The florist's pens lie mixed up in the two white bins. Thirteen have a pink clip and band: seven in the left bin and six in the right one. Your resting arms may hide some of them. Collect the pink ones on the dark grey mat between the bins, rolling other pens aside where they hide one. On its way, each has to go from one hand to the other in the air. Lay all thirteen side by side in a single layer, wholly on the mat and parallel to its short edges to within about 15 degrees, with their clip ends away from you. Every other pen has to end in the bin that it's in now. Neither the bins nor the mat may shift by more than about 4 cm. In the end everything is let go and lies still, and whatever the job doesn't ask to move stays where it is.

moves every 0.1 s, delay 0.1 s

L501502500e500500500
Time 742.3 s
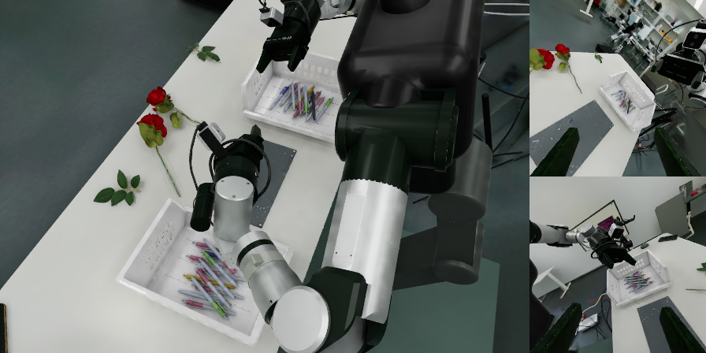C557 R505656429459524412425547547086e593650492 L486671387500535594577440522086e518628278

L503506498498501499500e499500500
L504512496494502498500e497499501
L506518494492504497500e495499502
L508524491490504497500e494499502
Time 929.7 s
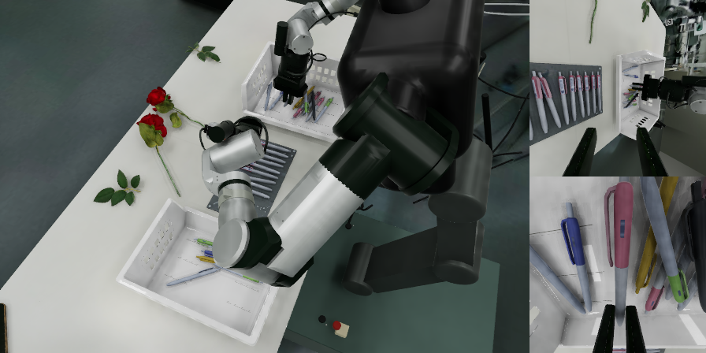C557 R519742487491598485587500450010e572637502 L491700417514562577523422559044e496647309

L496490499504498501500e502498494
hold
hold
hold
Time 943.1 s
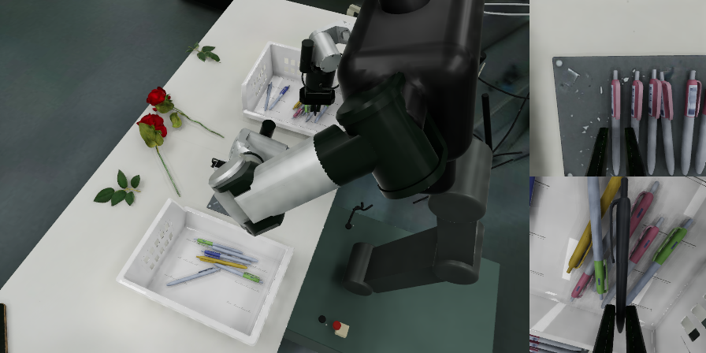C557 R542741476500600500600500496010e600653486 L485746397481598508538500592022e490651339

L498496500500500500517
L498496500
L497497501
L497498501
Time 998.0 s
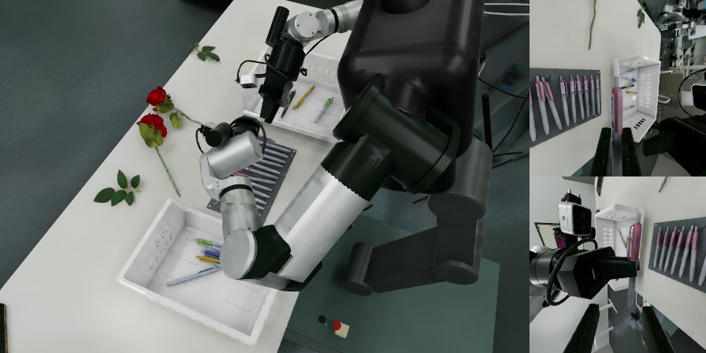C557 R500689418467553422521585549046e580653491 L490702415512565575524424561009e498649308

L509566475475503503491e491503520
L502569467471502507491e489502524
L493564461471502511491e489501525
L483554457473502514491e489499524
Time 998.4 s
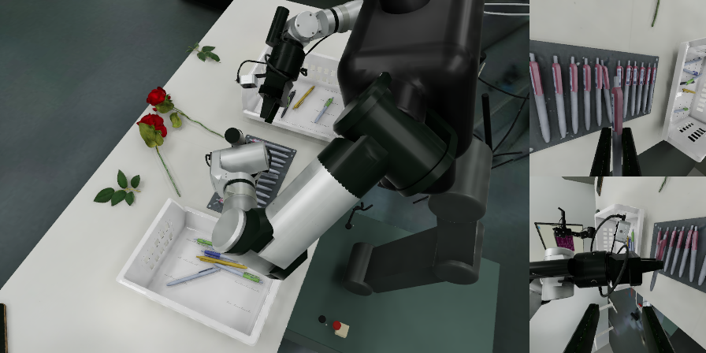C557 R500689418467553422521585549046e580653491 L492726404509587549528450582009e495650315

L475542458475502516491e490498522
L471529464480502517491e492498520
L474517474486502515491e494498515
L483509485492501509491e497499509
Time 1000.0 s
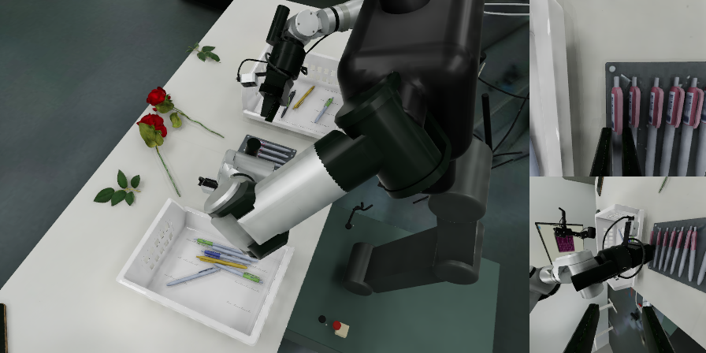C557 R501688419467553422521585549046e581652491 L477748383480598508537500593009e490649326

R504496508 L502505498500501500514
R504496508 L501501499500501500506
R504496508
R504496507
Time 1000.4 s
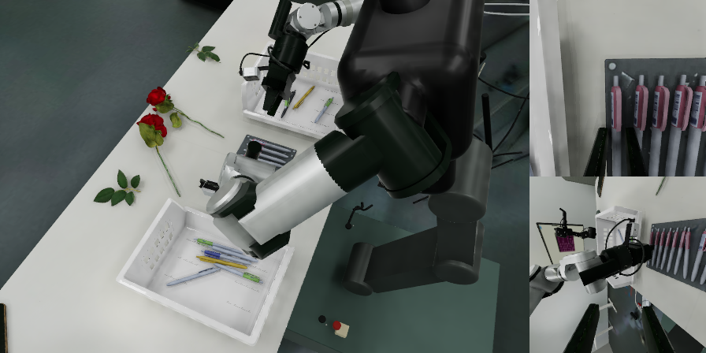C557 R502686423467553422521585549046e583650493 L478750382480598508538500593016e491650327

R503497507
R502498505
R502498504 L501498500
R502498503 L501496500
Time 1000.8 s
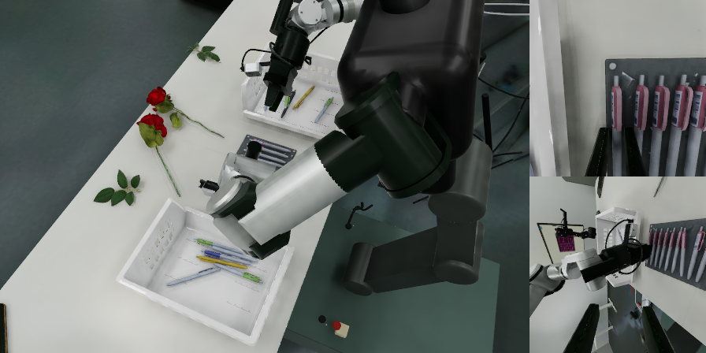C557 R503685426467553422521585549046e584649494 L478750382480598508538500592015e491650327

R502498503 L500495499
R502498503 L498494500
R502498503 L498494501
R502498503 L497494501
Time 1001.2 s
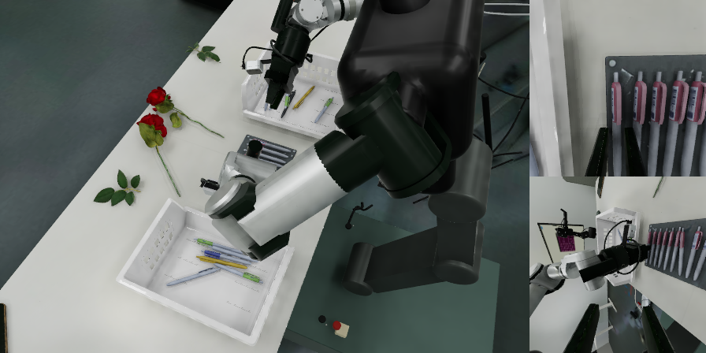C557 R504684427467553422521585549046e585648495 L478748382481598507539500592015e491649326

R501499503 L498495500
R501499502 L498495501
R501499502 L498496501
R501499503 L497497501501499500530
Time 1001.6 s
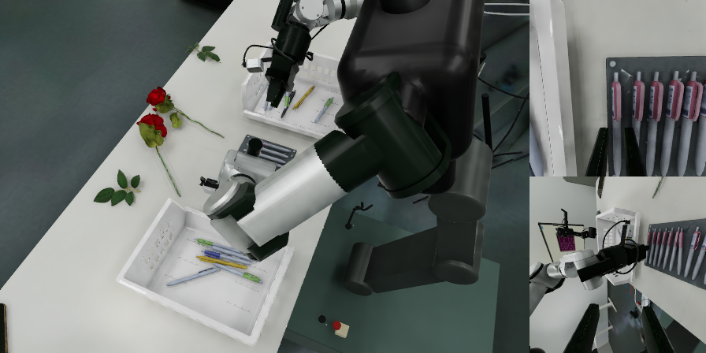C557 R504684428467553422521585549046e586647495 L478746382481598508539500592015e490648325

R502499503 L498497500500499500530
R502499503 L499497501500500500517
R501499502 L498497501
R501498502 L498497501
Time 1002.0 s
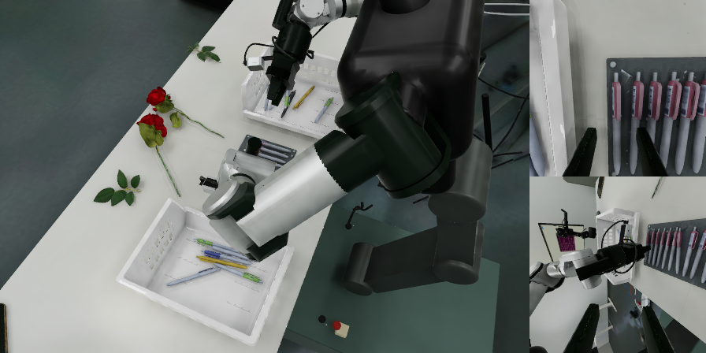C557 R505683429467553422521585549046e586646496 L478746382481598508538500592044e490648325

R502498502 L498497501
R502498502 L498497501
R501499502 L498498500
L498498501
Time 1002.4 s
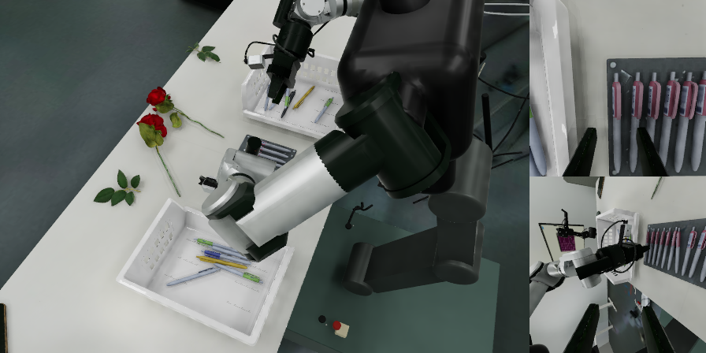C557 R505682430467553422521585549046e587646496 L478745382481598508539500592044e489647325

L498498501
L498499501
hold
hold
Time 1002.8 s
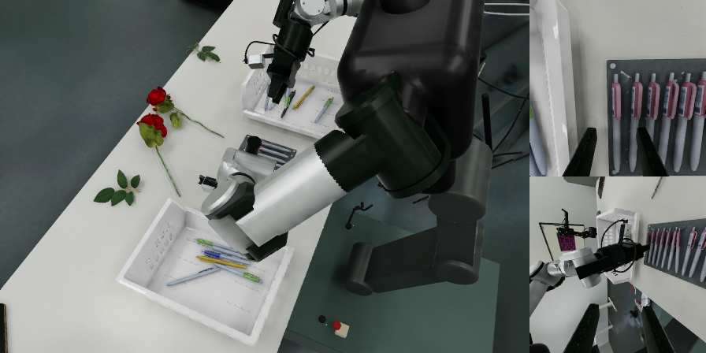C557 R506682430467553422521585549046e587646496 L478745382481598508538500592044e489647324

hold
L502496502502500499500e499498495
L507485505508499496500e497491484
L515470509515499492500e496482471
L520458510518500490500e496475464
L523452510518501491500e498473464
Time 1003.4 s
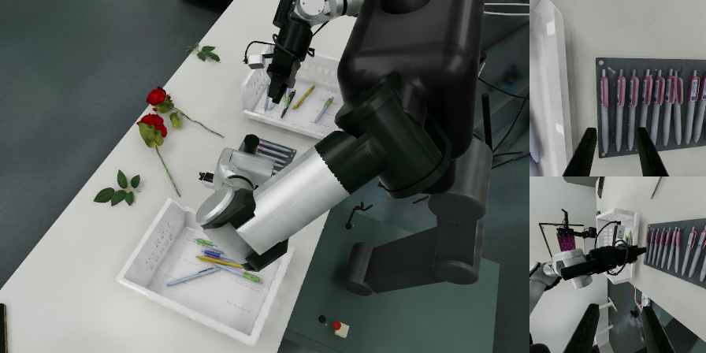C557 R506682430467553422521585549046e587646496 L482736385489597522537483591044e488642317

L521455508516501493500e500475470
L516470504510501495500e501483481
L507488501504501498500e501493492
L503498500
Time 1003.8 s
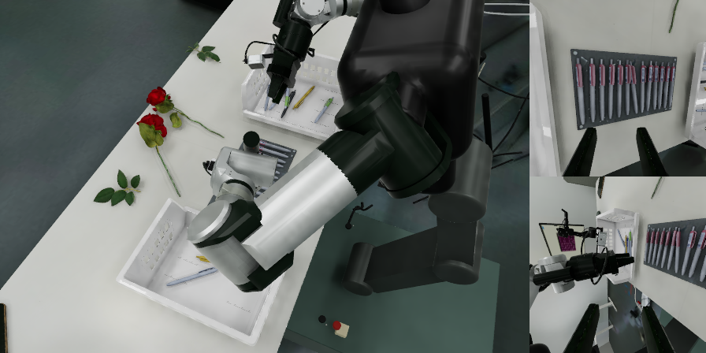C557 R506682430467553422521585549046e587646496 L489721388497592540535463586044e488634307

hold
hold
hold
hold
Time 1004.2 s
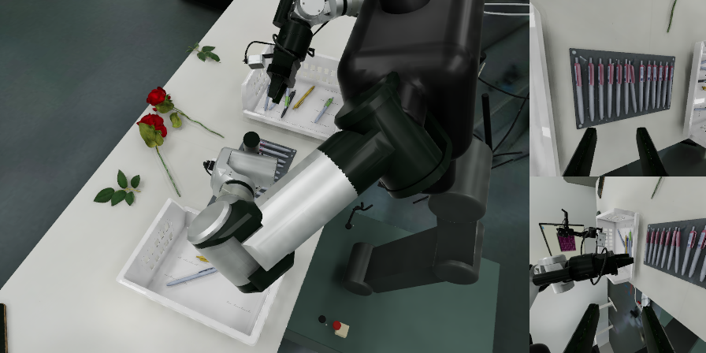C557 R506682430467553422521585549046e587646496 L489720388498591541535463586044e488633306

hold
hold
hold
hold
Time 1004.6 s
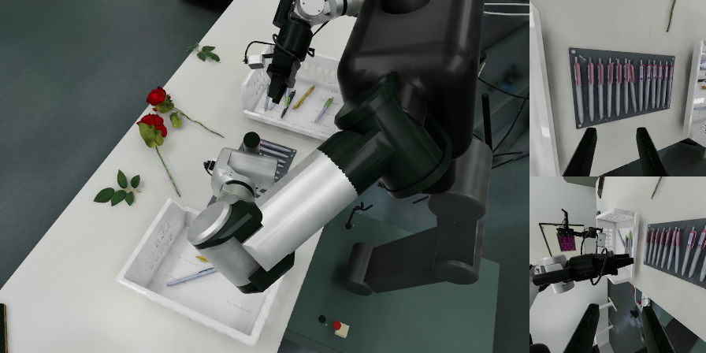C557 R506682430467553422521585549046e587646496 L489720388498591541536463586044e488633306

hold
hold
hold
hold
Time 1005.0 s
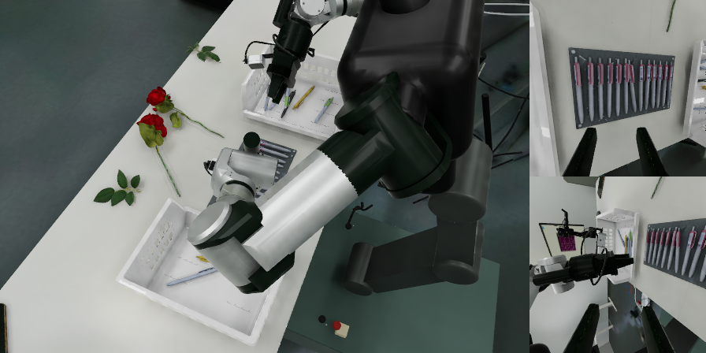C557 R506682430467553422521585549046e587646496 L489720388498591541536463586044e488633306

done
